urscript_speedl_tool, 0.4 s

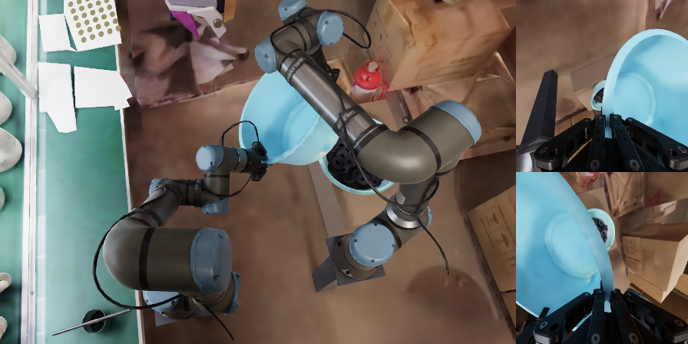R 216 1022 683, 43 85 -31, 86 -49 -14, 9. L 36 1192 527, 55 78 31, 3 -39 92, 9. Camera 2011, 0 92 38, 100 0 0

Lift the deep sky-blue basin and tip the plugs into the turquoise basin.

speedl(in_tool([-0.073, -0.174, -0.042, 0.52, -0.02, -0.22]), a=5) # right
rq_move(254) # right
speedl(in_tool([0.170, -0.024, -0.213, 0.06, 0.55, 0.11]), a=5) # left
rq_move(254) # left
